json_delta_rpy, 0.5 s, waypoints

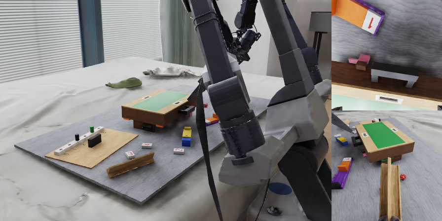R 302 -338 169, 24 70 -67, 94 -33 0, 3. L 260 12 139, 65 6 -76, -22 97 -11, 90. Camera -256 941 436, 54 -78 -32, -82 -57 0

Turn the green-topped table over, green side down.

{"right": {"position": {"x": -0.2, "y": 0.1, "z": -0.1}, "grip": 0.00}, "left": {"position": {"x": -6.5, "y": -3.0, "z": -33.2}, "rotation": {"roll": 7.0, "pitch": -3.4, "yaw": -6.5}}}
